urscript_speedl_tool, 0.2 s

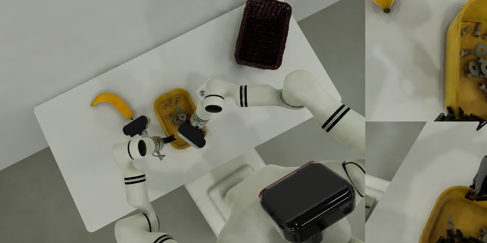R 30 943 52, -18 95 -26, -79 1 61, 9. L -54 957 18, 28 96 9, 85 -29 44, 9. Camera 1007, 0 99 10, 100 0 0

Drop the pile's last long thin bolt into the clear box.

speedl(in_tool([-0.124, -0.006, -0.207, -0.24, -0.02, 0.81]), a=5) # right
rq_move(254) # right
speedl(in_tool([0.000, 0.000, 0.000, 0.00, 0.00, 0.00]), a=5) # left
rq_move(234) # left
